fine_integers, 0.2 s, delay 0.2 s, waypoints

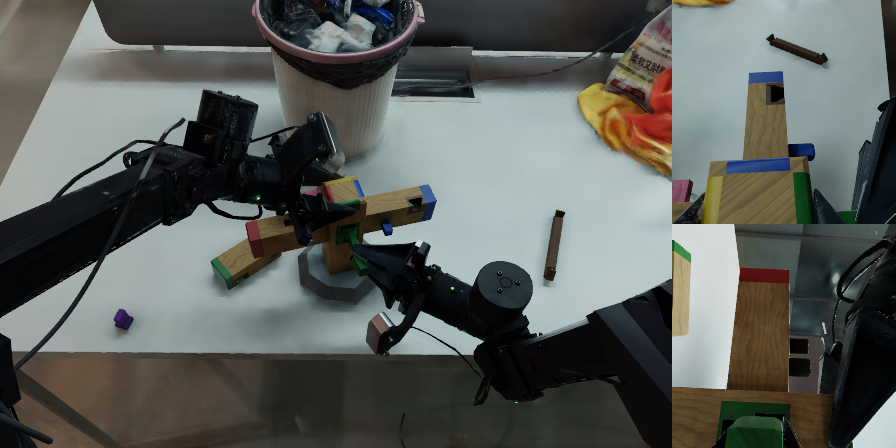R 366 -11 139, 45 89 0, 0 0 100, 18. L 423 20 190, 28 -83 -48, -95 -32 0, 48. Camera -2 12 716, 58 2 -81, 6 -100 2
36600,-1077,13911,4667,19626,19681,1844,42348,2004,19000,18591,-13335,11005,4786

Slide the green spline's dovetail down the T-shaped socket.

36081,-1038,14323,4354,19724,19753,536,42339,2000,19002,18609,-13326,11011,3356
